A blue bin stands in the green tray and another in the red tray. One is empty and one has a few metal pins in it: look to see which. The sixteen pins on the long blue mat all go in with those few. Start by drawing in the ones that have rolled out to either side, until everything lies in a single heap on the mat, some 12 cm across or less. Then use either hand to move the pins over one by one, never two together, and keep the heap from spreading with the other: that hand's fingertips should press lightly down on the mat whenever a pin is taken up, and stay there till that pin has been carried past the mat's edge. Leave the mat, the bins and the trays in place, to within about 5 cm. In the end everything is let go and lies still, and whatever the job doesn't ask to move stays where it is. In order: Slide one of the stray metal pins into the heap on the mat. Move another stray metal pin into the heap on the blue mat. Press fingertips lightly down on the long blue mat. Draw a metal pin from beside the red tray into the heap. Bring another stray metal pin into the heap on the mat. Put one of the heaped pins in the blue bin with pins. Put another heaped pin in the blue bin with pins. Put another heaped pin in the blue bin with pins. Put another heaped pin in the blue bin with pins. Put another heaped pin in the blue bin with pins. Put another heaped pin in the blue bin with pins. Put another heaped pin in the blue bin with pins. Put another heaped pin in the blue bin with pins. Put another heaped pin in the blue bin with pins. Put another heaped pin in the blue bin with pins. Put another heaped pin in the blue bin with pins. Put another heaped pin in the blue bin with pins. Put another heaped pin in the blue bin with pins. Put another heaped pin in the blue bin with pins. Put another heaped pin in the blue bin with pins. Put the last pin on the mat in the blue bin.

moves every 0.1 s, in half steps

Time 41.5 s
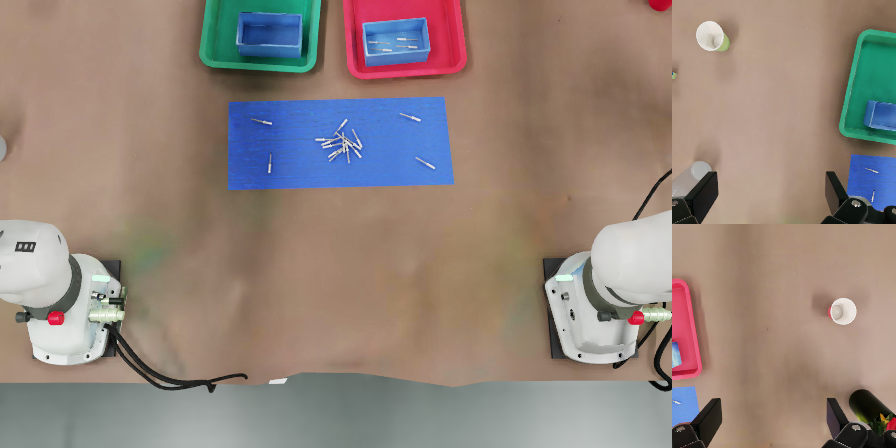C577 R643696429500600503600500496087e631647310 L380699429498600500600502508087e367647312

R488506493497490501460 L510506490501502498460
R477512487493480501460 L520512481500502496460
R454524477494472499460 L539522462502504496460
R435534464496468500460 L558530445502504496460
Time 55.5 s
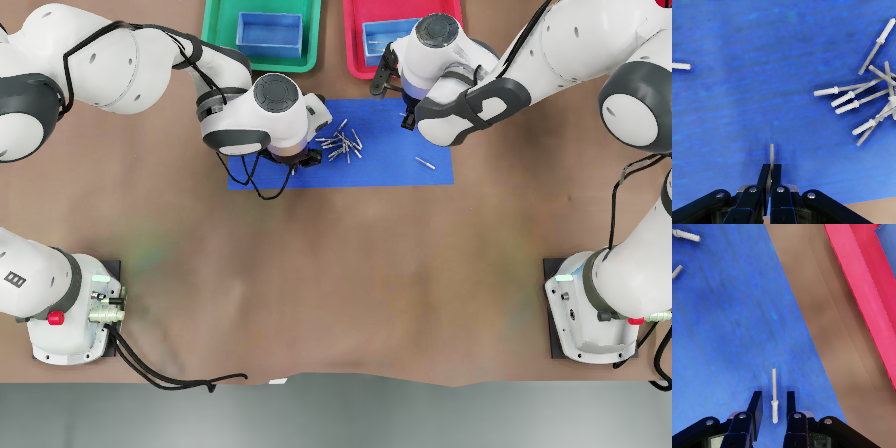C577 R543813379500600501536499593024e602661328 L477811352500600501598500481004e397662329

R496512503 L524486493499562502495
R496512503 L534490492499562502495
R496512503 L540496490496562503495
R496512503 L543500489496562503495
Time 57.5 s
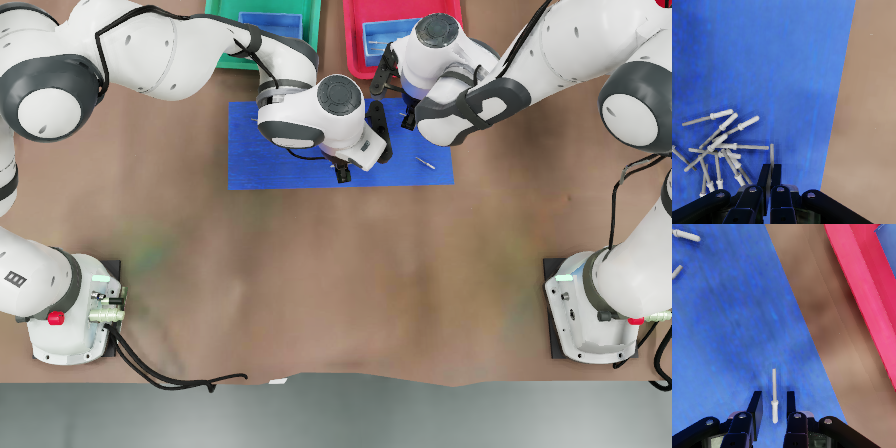C577 R543813379500600501536499593024e602661328 L501811352500600502515502401004e405675340

R496512503 L505504507496516500495
R496512503 L503504504496512500495
R496512503 L499504502496510500495
R496512503 L499500502497508501495
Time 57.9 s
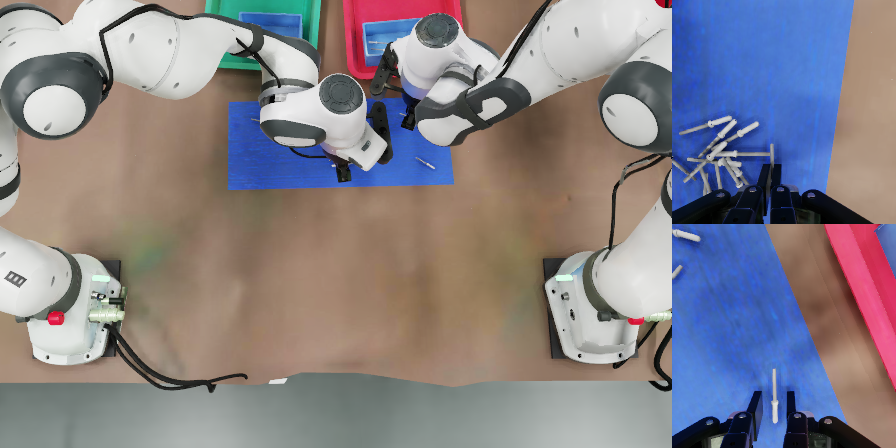C577 R543813379500600501536499593024e602661328 L502813353500600502512502401004e405677341

R496512503 L499496502497506501495
R496512503 L499494502497506501495
R496512503 L499492502497506501495
R496512503 L499494502497506501495
R496512503 L497494501497506501495
R496512503 L497494501497506501495
R496512503 L497494501497506501495
R496512503 L497494501497506501495
R496512503 L497494501497506501495
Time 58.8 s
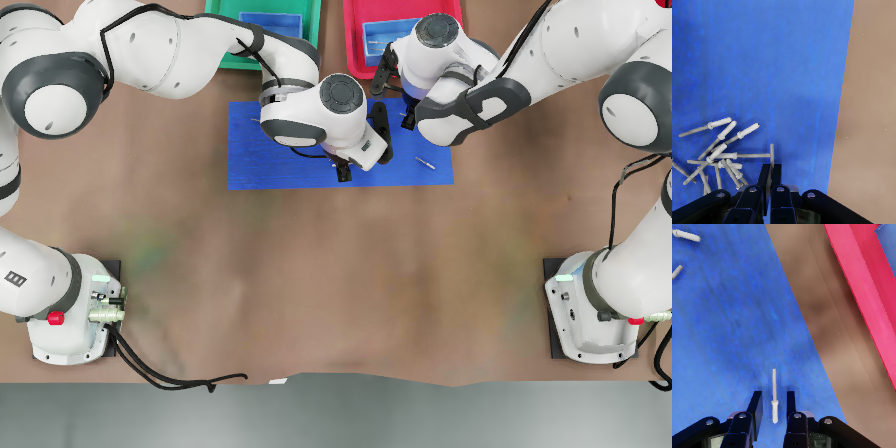C577 R543813379500600501536499593024e602661328 L502813353500600501511501401004e405677341

R496512503 L498494499497506501495
R496512503 L498494499
R496512503
R496512503
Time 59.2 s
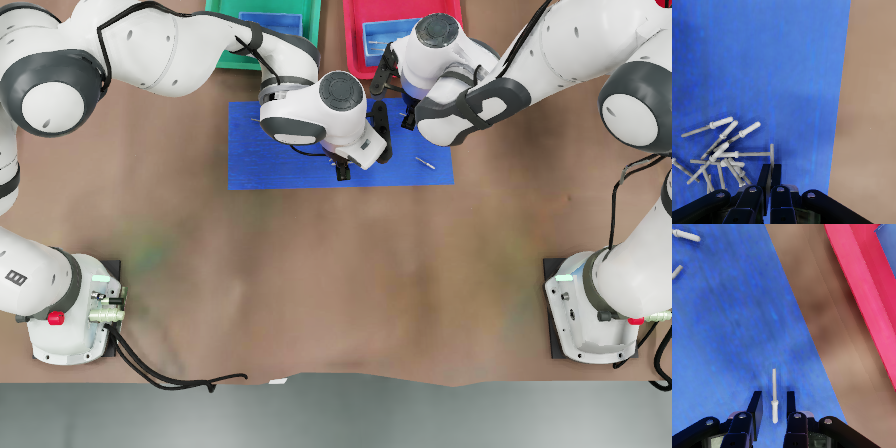C577 R543813379500600501536499593024e602661328 L502812353500600501509501400004e405677342

R496512503
R496512503 L499500497497500501514
R496512503 L499500497497500501505
R496512503
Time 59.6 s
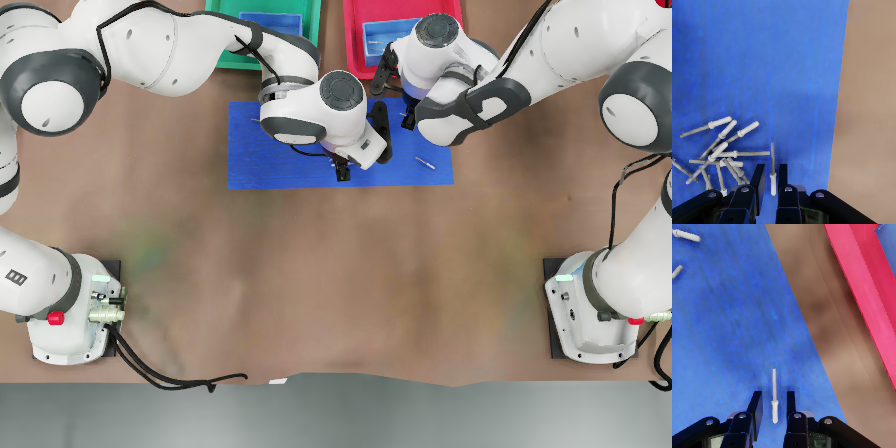C577 R543813379500600501536499593024e602661328 L502812353500600500509500400012e405678342

R496512503
R496512503
R496512503
R496512503
R496512503
R496512503
R496512503
R496512503
R496512503 L496486495
R496512503 L491472495
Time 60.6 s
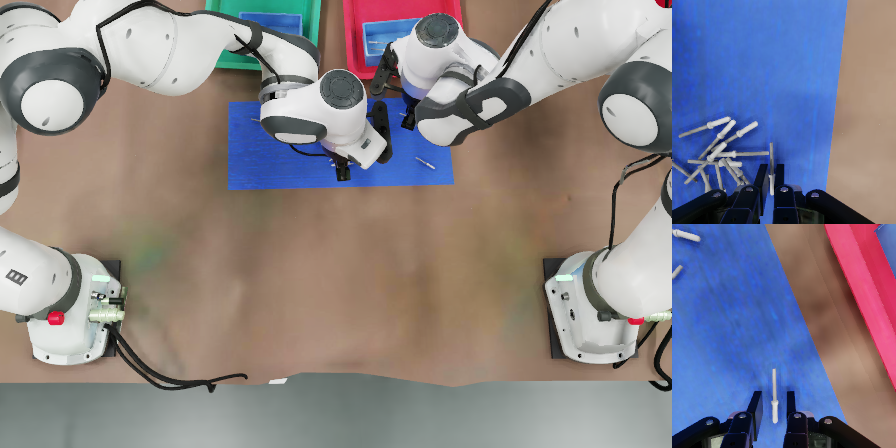C577 R543813379500600501536499593024e602661328 L502812353500600499509499400009e404677342

R496512503 L487452499500502500500
R496512503 L478436506503506499500
R496512503 L451442526504510500515
R496512503 L425454541506514501515
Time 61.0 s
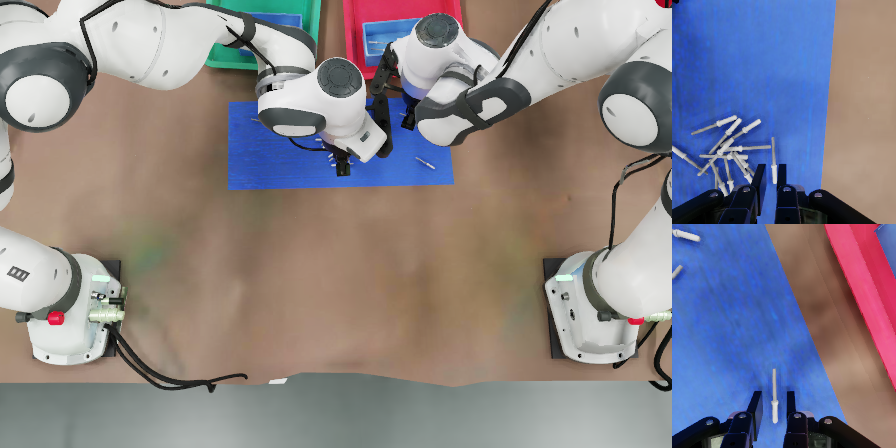C577 R543813379500600501536499593024e602661328 L501806354501600498506498400017e401675342

R496512503 L409470545505514503511
R496512503 L399482547505514503500
R496512503 L397486546506516501500
R496512503 L404488541504516500500
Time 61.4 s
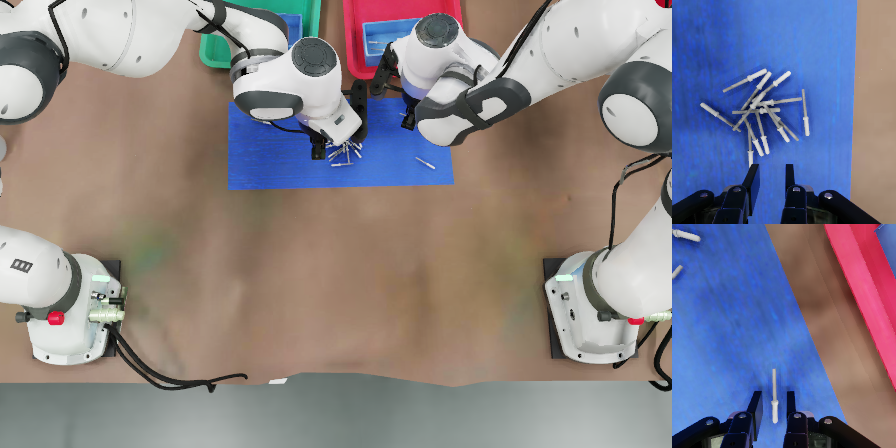C577 R543813379500600501536499593024e602661328 L489804362499600498498498400024e393671343

R496512503 L405488539505516498500
R496512503 L406488542505516498500
R496512503 L410488539506516497500
R496512503 L409488541506516497500
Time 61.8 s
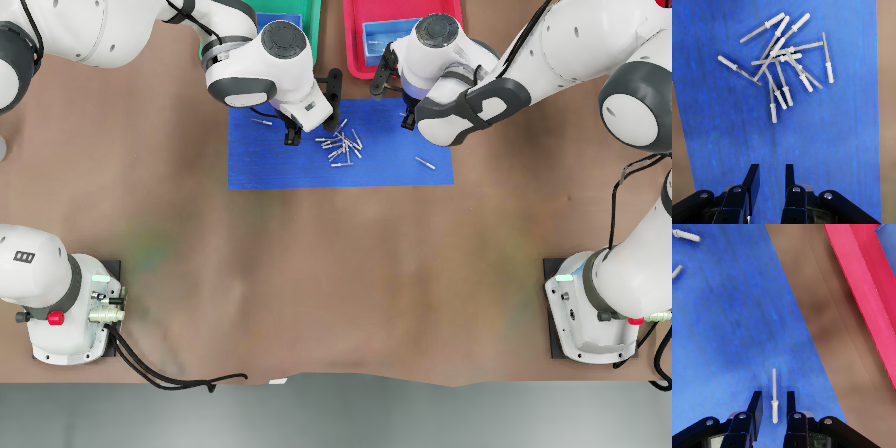C577 R543813379500600501536499593024e602661328 L477804370499600498490498400024e385668343

R496512503 L406488542506516497500
R496512503 L410488539505516498500
R496512503 L420500533505516498500
R496512503 L433508527505516498500
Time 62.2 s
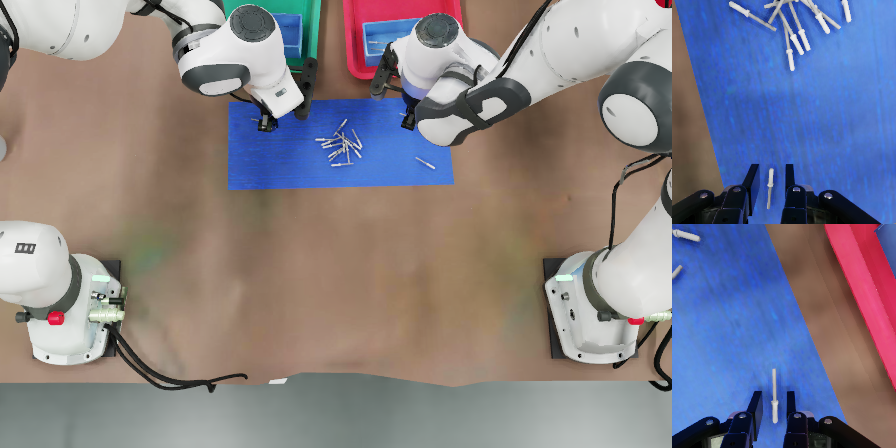C577 R543813379500600501536499593024e602661328 L466804377500600497483497402024e379665343

R496512503 L446516518505514498500
R496512503 L461514513507512499500
R496512503 L472518510508510498500
R496512503 L483522506508510498500
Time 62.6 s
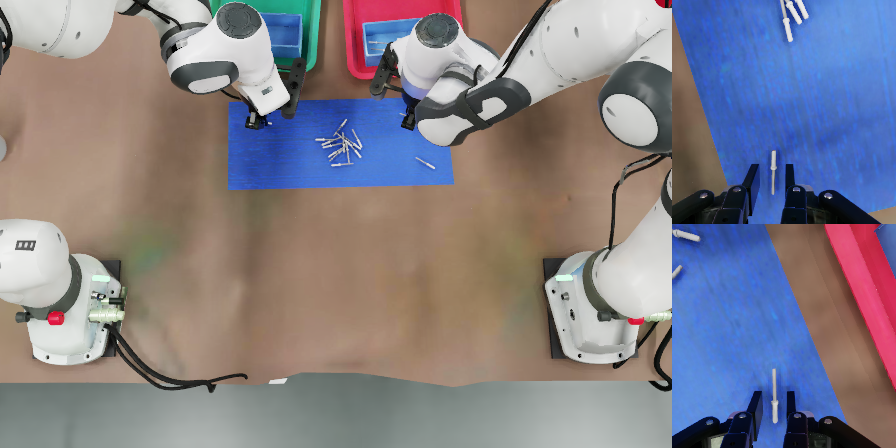C577 R543813379500600501536499593024e602661328 L461807378500600497478497403024e377666343

R496512503 L488524505508508498500
R496512503 L491522504507506499500
R496512503 L496522503507504499500
R496512503 L499522502505504498500
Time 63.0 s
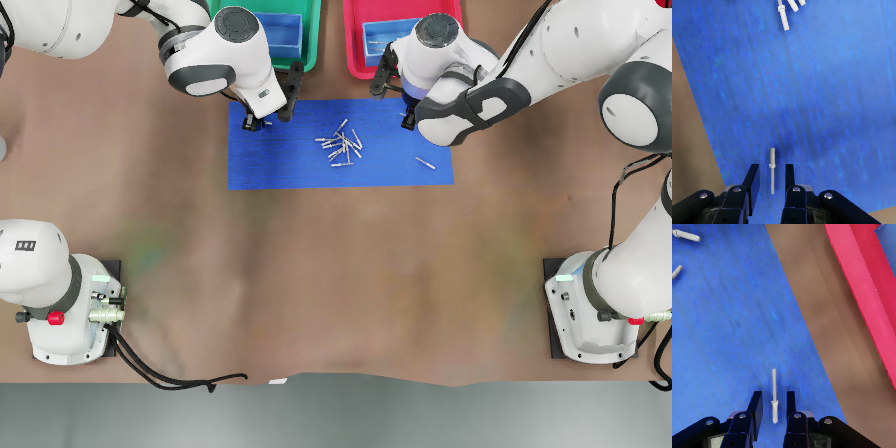C577 R543813379500600501536499593024e602661328 L459809378499600497476497403024e377666344

R496512503 L501522503506504497500
R496512503 L502522505506502497500
R496512503 L501520507508502498500
R496512503 L500520504507500499500
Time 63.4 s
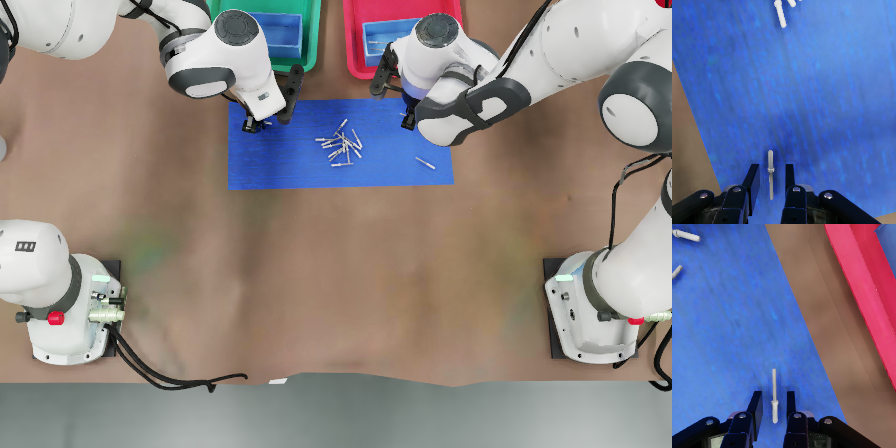C577 R543813379500600501536499593024e602661328 L459811378500600497474497403024e377667345

R496512503 L502514505507500499500
R496512503 L504510505507500499500
R496512503 L503506506508498498500
R496512503 L504506509508498498500
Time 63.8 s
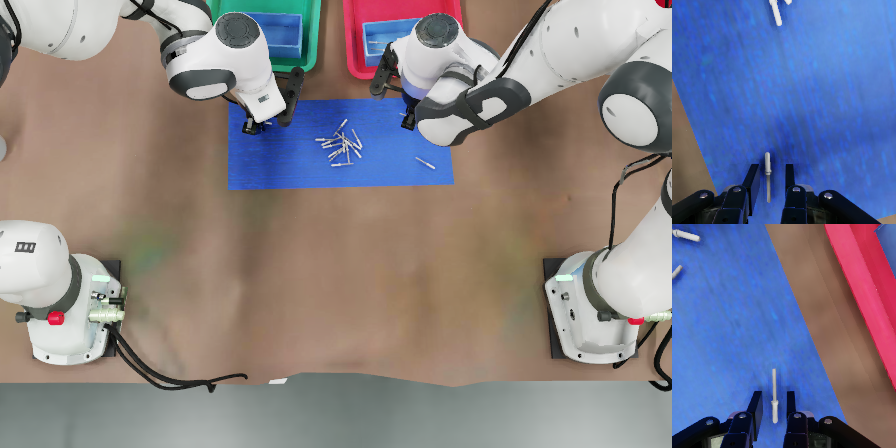C577 R543813379500600501536499593024e602661328 L459812378499600497474497404024e377668345

R496512503 L502506508508498498500
R496512503 L502506508507498499500
R496512503 L502506508505498498500
R496512503 L502506508505498498500
R496512503 L502506508505498498500
R496512503 L502506508505498498500
R496512503 L501506507505498498500
R496512503 L502504505505498498500
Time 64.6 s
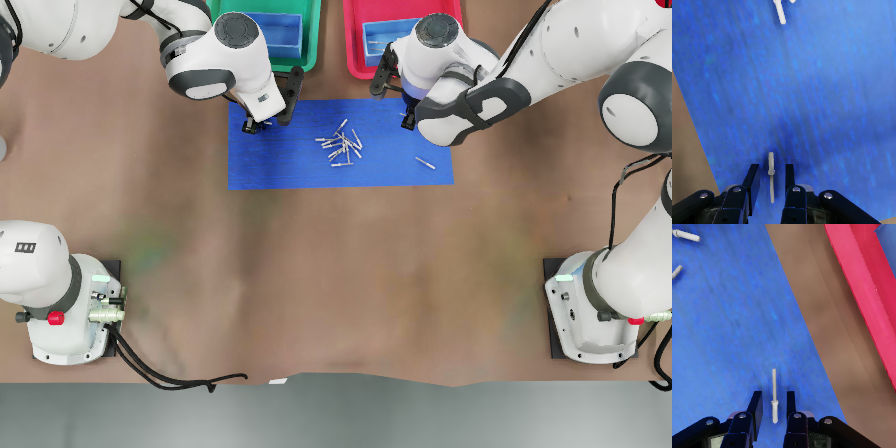C577 R543813379500600501536499593024e602661328 L459812378500600498473498404024e378668345

R496512503 L503504504505498498500
R496512503
R496512503
R496512503
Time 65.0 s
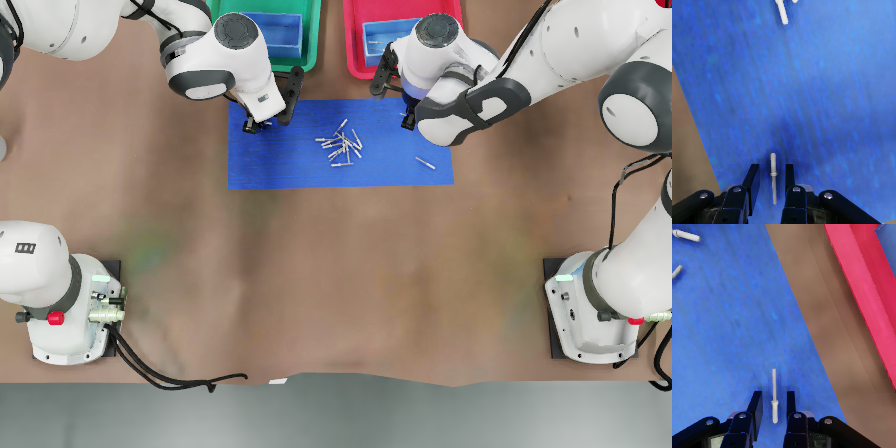C577 R543813379500600501536499593024e602661328 L460813379500600499473499404024e378668345

R496512503
R496512503
R496512503
R496512503 L497498496
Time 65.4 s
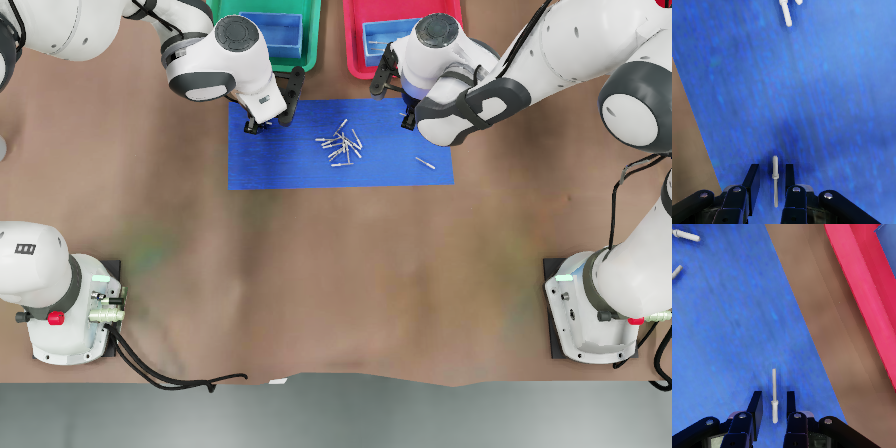C577 R543813379500600501536499593024e602661328 L460813379501600500474500403024e378668345

R496512503 L495498497
R496512503 L495498497
R496512503 L496498500
R496512503 L496496500
R496512503 L496498500
R496512503 L496500500
R496512503 L496500500502500501476
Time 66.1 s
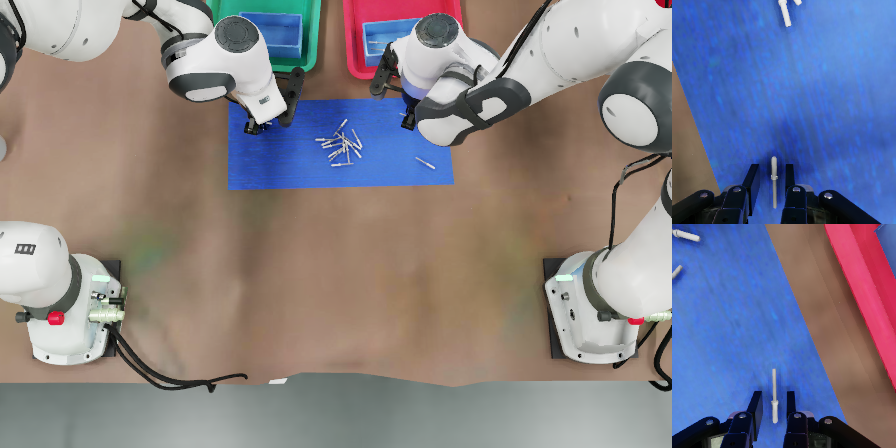C577 R543813379500600501536499593024e602661328 L460813379501600500475500403022e379668345

R496512503 L496500500502500501476
R496512503 L496494500502500501479
R496512503 L497494510500500500489
R496512503 L497494514500500500495
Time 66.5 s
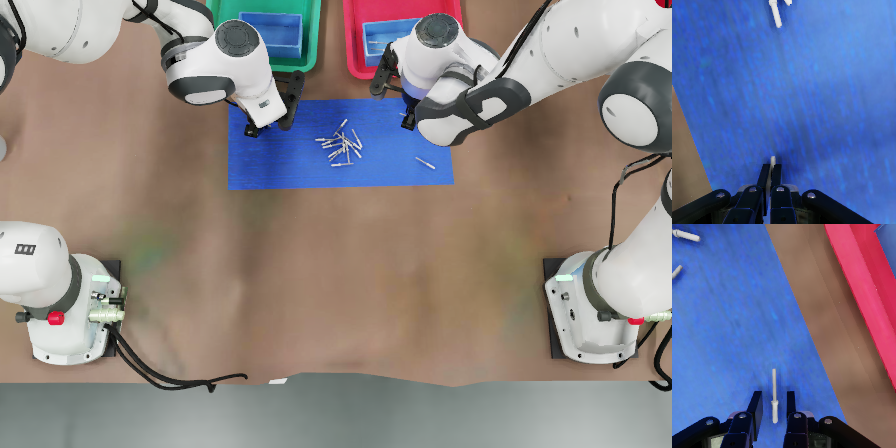C577 R543813379500600501536499593024e602661328 L460813377500600500475500403004e379667345

R496512503 L498494512500500500495
R496512503 L498494508500500500495
R496512503 L499494506
R496512503 L499494506
R496512503 L499494506
R496512503 L499494506
R496512503 L495482504
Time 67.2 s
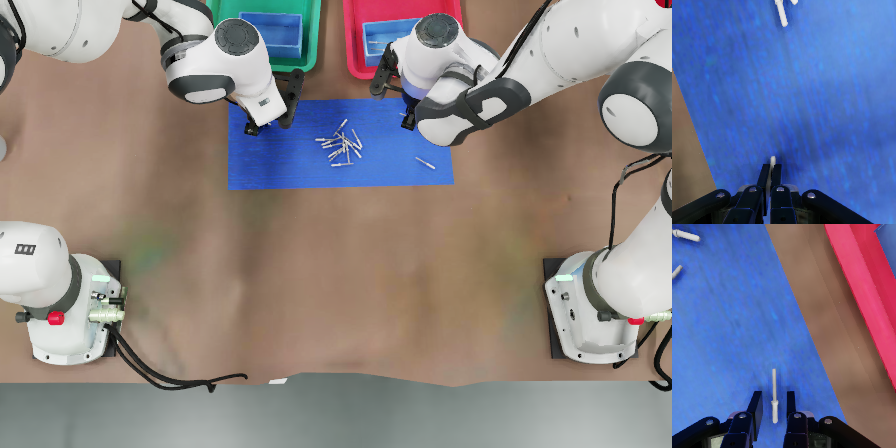C577 R543813379500600501536499593024e602661328 L460813378500600500475501403004e379667345

R496512503 L491468500
R496512503 L498470492500518500495
R496512503 L507474483499536502495
R496512503 L522482469498550504495
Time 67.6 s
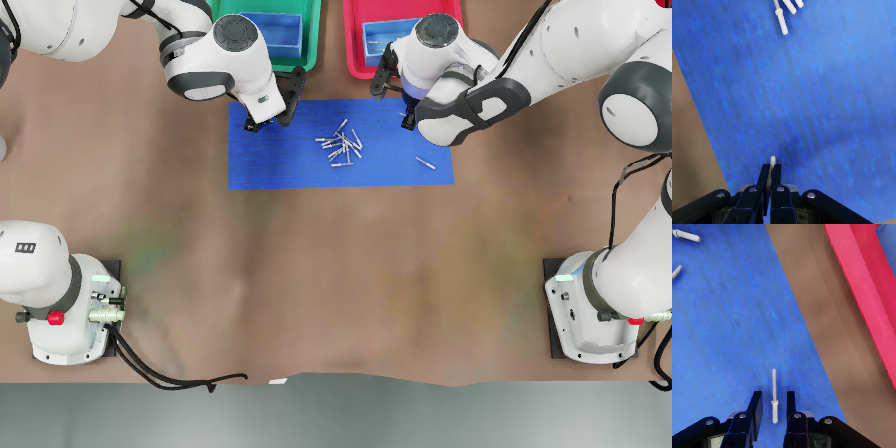C577 R543813379500600501536499593024e602661328 L462810379502600501467502405004e378667344

R496512503 L534488459498558504495
R496512503 L551492453498558504495
R496512503 L568496448498558504495
R496512503 L561502456498546504495
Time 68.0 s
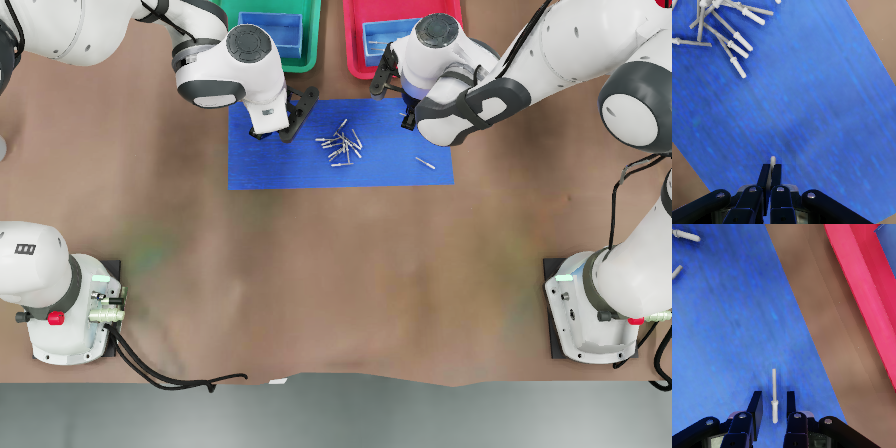C577 R543813379500600501536499593024e602661328 L469808373502600501444502417004e380667344

R496512503 L567504457498546504495
R496512503 L573506458497548505495
R496512503 L562506466497542505495
R496512503 L564504467496542503495
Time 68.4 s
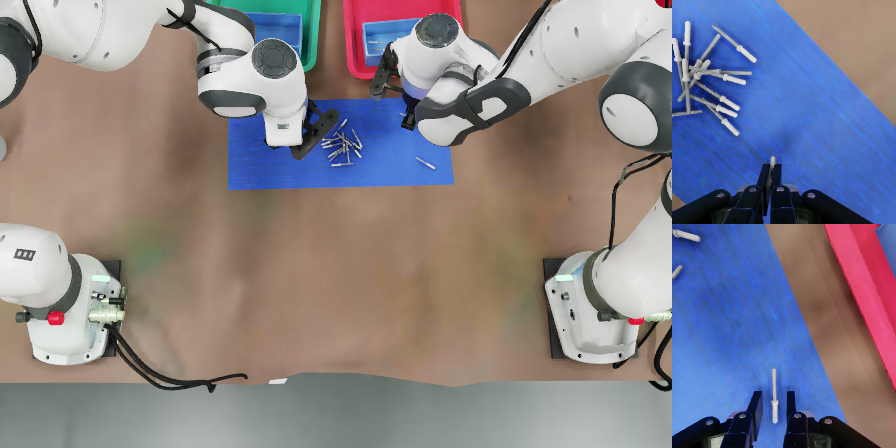C577 R543813379500600501536499593024e602661328 L478808366502600502429502430004e385670345

R496512503 L559504468496540503495
R496512503 L552504472496538503495
R496512503 L544506479496532503495
R496512503 L537506482498530504495
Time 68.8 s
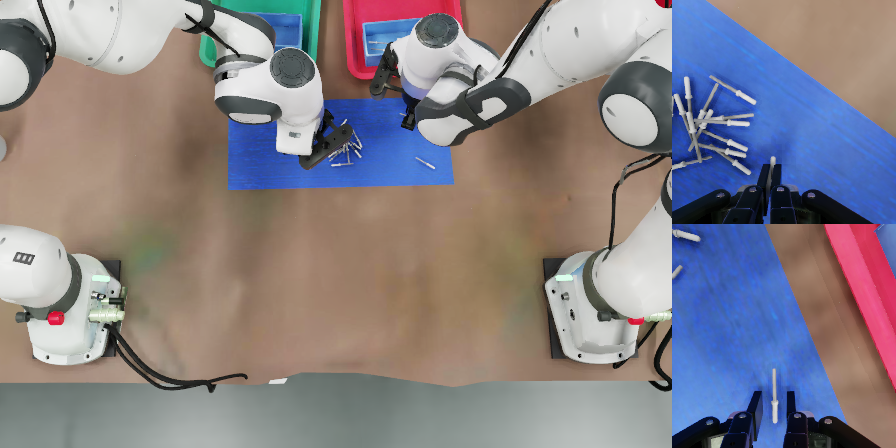C577 R543813379500600501536499593024e602661328 L485808362502600501419502442004e389672346

R496512503 L531508485498530504495
R496512503 L526508487498528504495
R496512503 L523506488498526504495
R496512503 L522506489497524505495
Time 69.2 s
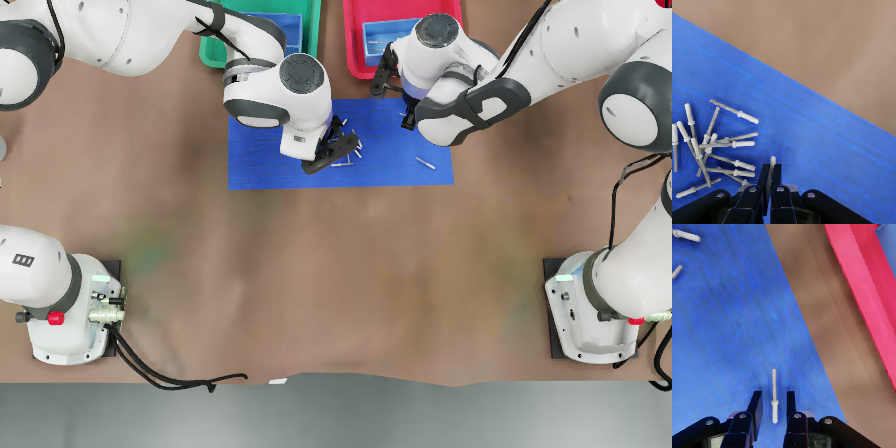C577 R543813379500600501536499593024e602661328 L489809360502600501413502451004e391674347

R496512503 L516504491497520505495
R496512503 L513510493498514504495
R496512503 L509514496498510504495
R496512503 L505514498498508504495
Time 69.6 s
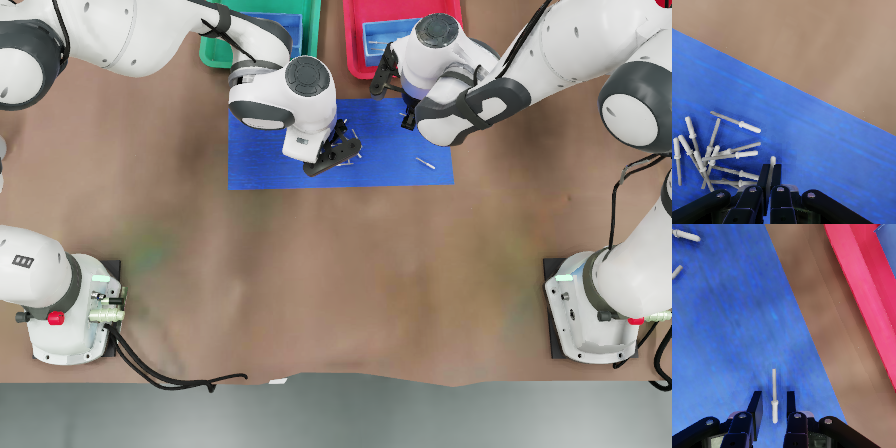C577 R543813379500600501536499593024e602661328 L490810359502600501411502455004e392676348

R496512503 L504510500498506504495
R496512503 L504508502498506504495
R496512503 L502506501498506504495
R496512503 L502504501498506504495
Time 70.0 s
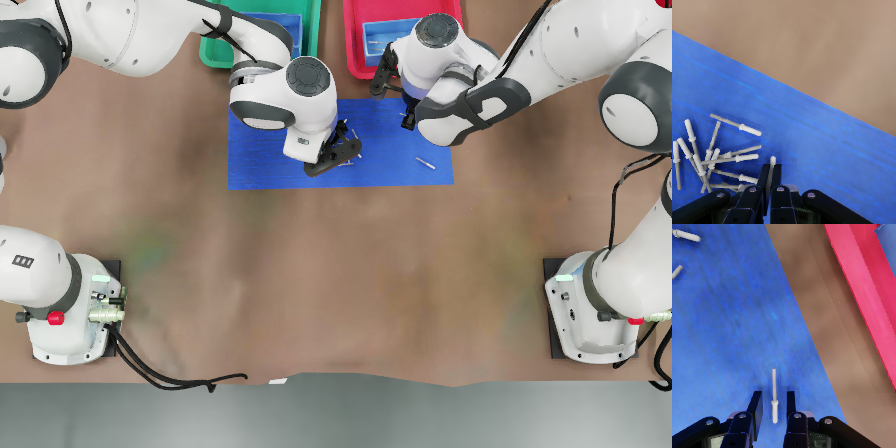C577 R543813379500600501536499593024e602661328 L491811359502600500411502455004e392677349

R496512503 L502504501498506504495
R496512503 L502504501498506504495
R496512503 L500504500500506504495
R496512503 L500504500500506504495
R496512503 L500504500500506504495
R496512503 L499504502500506504495
R496512503 L499504502500506504495
R496512503
R496512503
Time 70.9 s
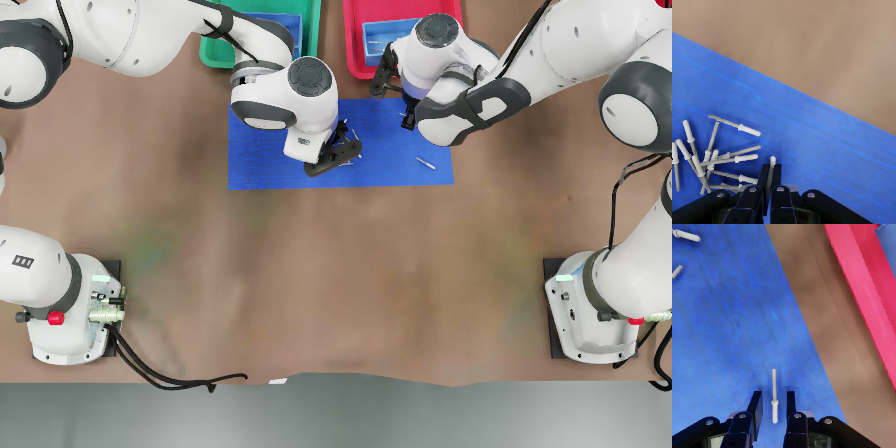C577 R543813379500600501536499593024e602661328 L491811359501600500410501456004e392677349

R496512503
R496512503
R496512503 L503502499498502499514
R496512503 L503500499498500499505
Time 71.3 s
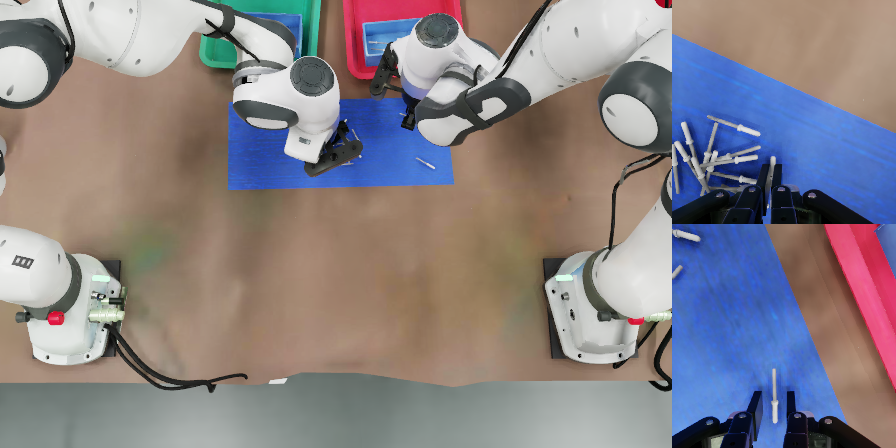C577 R543813379500600501536499593024e602661328 L491811360500600500409500458010e393678349

R496512503
R496512503
R496512503
R496512503
R496512503
R496512503
R496512503
R496512503
R496512503
R496512503 L493484496
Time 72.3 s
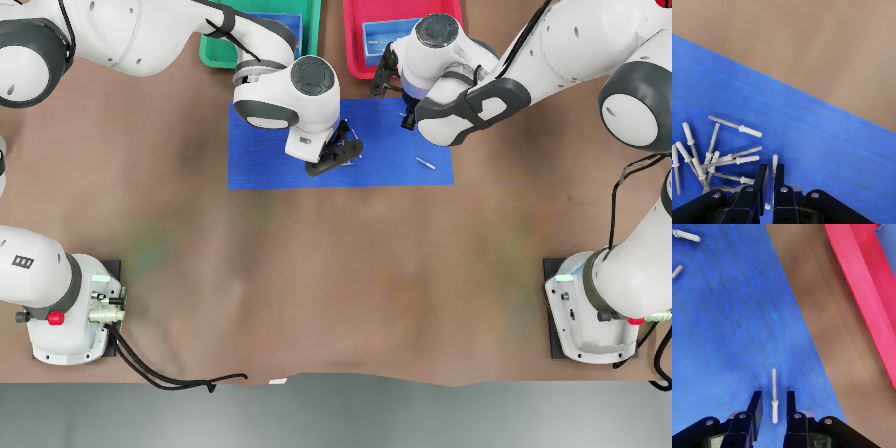C577 R543813379500600501536499593024e602661328 L491811360501600500409500458009e392678349

R496512503 L489470494
R496512503 L487466495498492499500
R496512503 L485464494497484501500
R496512503 L477462496496470500515
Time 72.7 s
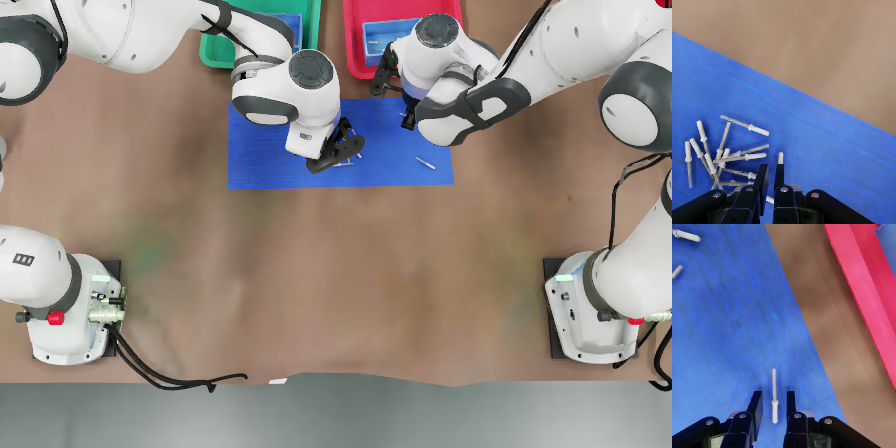C577 R543813379500600501536499593024e602661328 L492808359502600498411501455011e391677349

R496512503 L474456497494458499515
R496512503 L462456502494448499511
R496512503 L453460506495444497500
R496512503 L447470509496442495500
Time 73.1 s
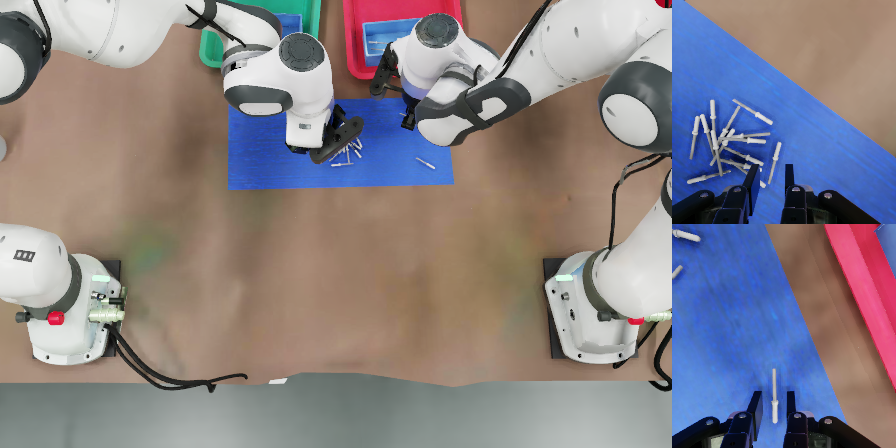C577 R543813379500600501536499593024e602661328 L490803361505600494423499437024e387674348

R496512503 L444480510497440494500
R496512503 L441486511497440494500
R496512503 L442490509497440494500
R496512503 L442490509498440492500
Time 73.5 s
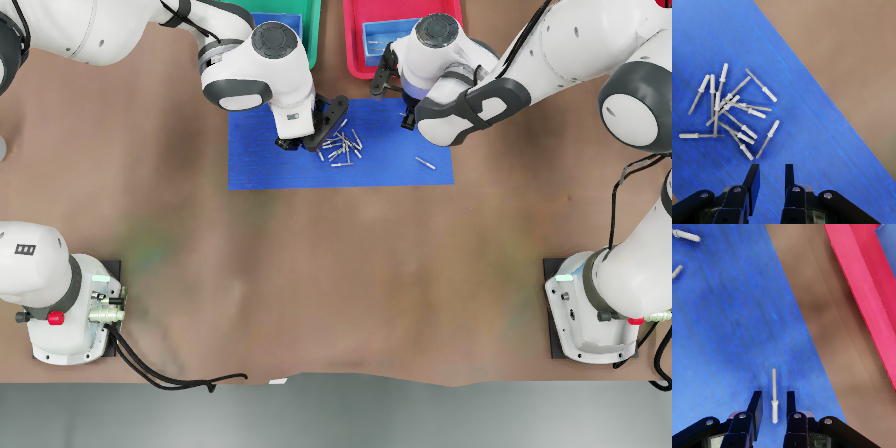C577 R543813379500600501536499593024e602661328 L484802363510599492442499419024e381670347

R496512503 L442490509498440492500
R496512503 L444490510500440491500
R496512503 L449490510500440491500
R496512503 L457490508502438492500
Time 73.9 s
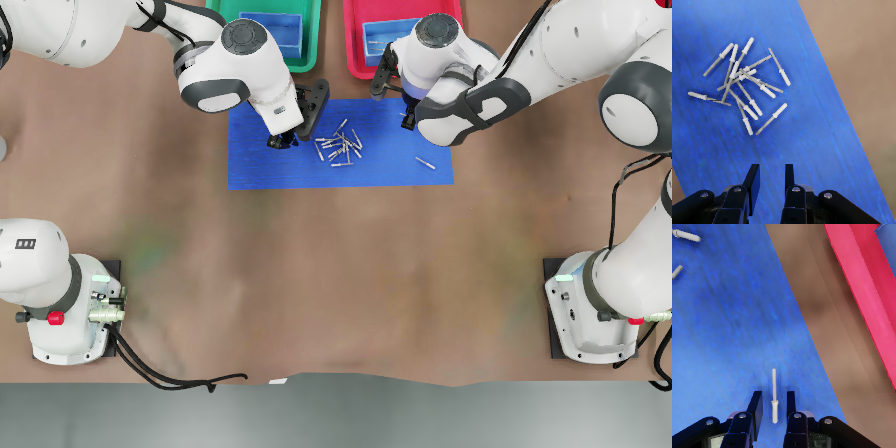C577 R543813379500600501536499593024e602661328 L478802365517598492465498406024e377666344

R496512503 L462492506502438492500
R496512503 L470496504502454485500
R496512503 L476498503501468478500
R496512503 L477502504500480470500
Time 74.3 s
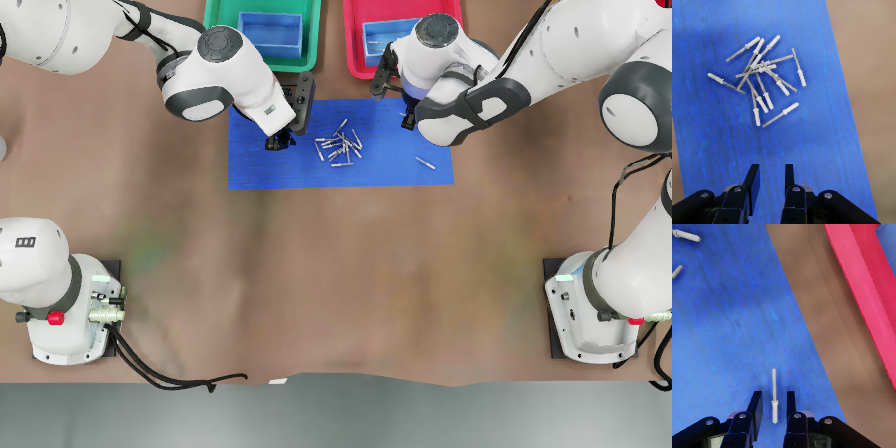C577 R543813379500600501536499593024e602661328 L477802365527596495483499402024e375664342

R496512503 L477506504498486467500
R496512503 L480508503496490466500
R496512503 L487510499497494464500
R496512503 L493514496496496461500
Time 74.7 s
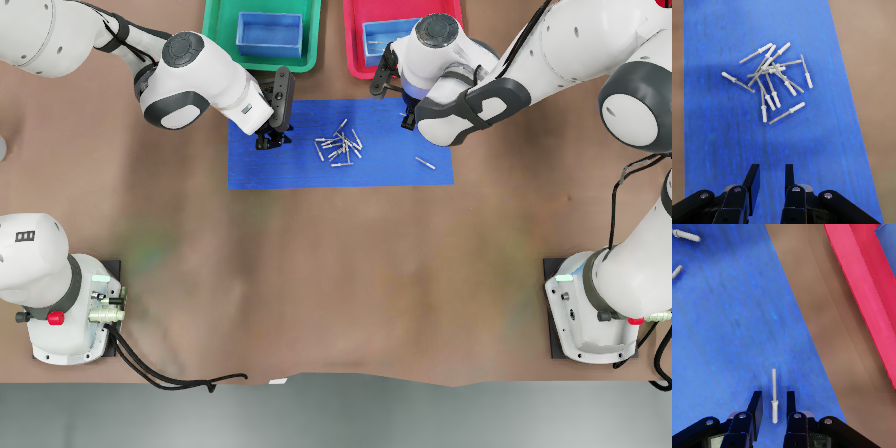C577 R543813379500600501536499593024e602661328 L474802366542591495487500401024e369666345

R496512503 L497516494494498460500
R496512503 L498516492494498460500
R496512503 L499516493494498458500
R496512503 L501514494494498458500
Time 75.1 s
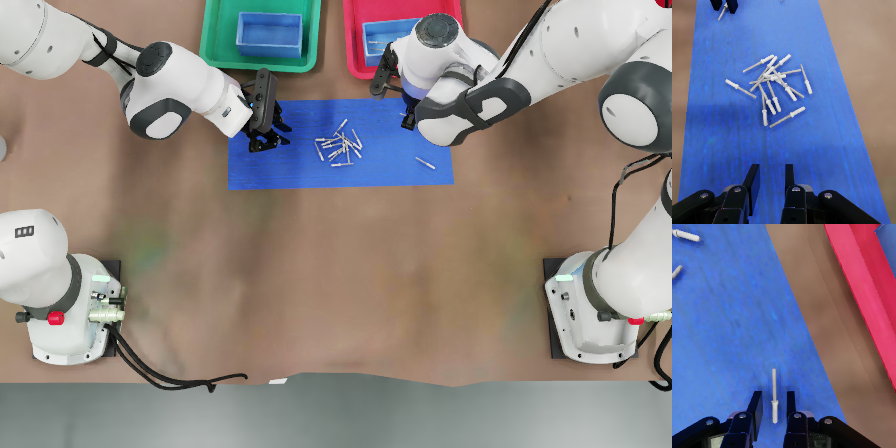C577 R543813379500600501536499593024e602661328 L474805366557582494488501401024e362674352

R496512503 L502514492494498458500
R496512503 L504510493495498468500
R496512503 L504504493496498477500
R496512503 L506500494498498487500
